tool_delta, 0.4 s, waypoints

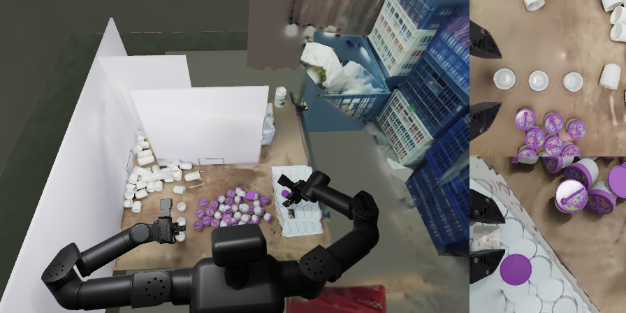R 289 1379 580, -22 97 14, 54 0 84, 35. L -276 1249 381, -2 95 31, 99 -1 11, 59. Camera 1417, 0 85 53, 100 0 0

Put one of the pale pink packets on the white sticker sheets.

R495501512500500500497 L500500500500500500501
